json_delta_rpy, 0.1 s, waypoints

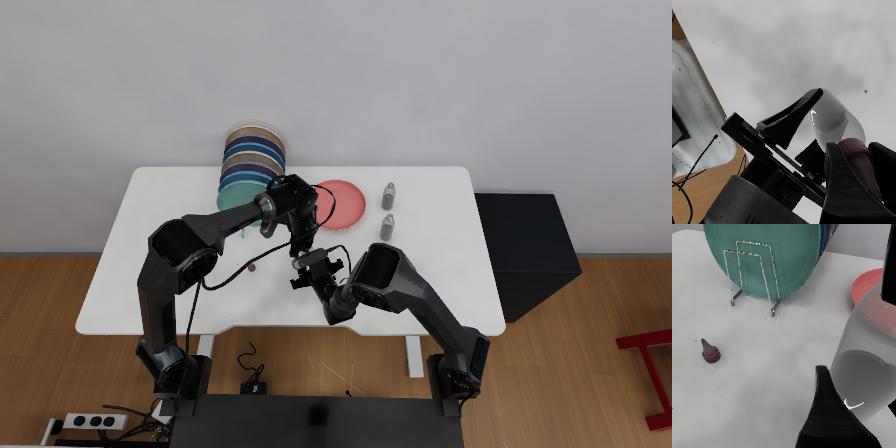R 294 35 102, 80 39 -46, 44 -90 0, 38. L 296 36 187, 0 0 -100, 95 -30 0, 21. Camera -152 -47 1011, 53 1 -85, 0 -100 -1

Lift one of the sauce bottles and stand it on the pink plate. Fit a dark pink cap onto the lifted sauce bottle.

{"right": {"position": {"x": 0.6, "y": -1.8, "z": -0.1}, "rotation": {"roll": 0.1, "pitch": -0.1, "yaw": -0.5}, "grip": 0.00}, "left": {"position": {"x": 0.5, "y": -0.8, "z": -1.3}, "rotation": {"roll": 0.0, "pitch": -0.1, "yaw": -2.2}, "grip": 0.00}}
